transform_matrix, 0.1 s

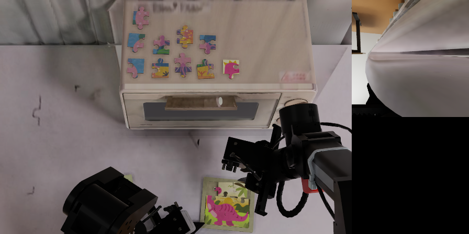R 343 -141 72, 14 48 -87, -95 30 1, 20. L 262 -49 12, 40 -84 -37, 90 43 1, 0. Camera 7 3 1112, 41 -1 -91, -3 -100 0
right matrix: -0.268 -0.954 0.137 0.343 -0.826 0.300 0.477 -0.141 -0.496 0.014 -0.868 0.072; gripper: 0.020
left matrix: -0.152 0.904 0.399 0.262 0.338 0.427 -0.839 -0.049 -0.929 0.007 -0.371 0.012; gripper: 0.000

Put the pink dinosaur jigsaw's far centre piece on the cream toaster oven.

right matrix: -0.250 -0.958 0.138 0.340 -0.814 0.285 0.506 -0.137 -0.524 0.014 -0.851 0.063; gripper: 0.042
left matrix: -0.171 0.901 0.399 0.260 0.354 0.435 -0.828 -0.046 -0.919 0.000 -0.394 0.006
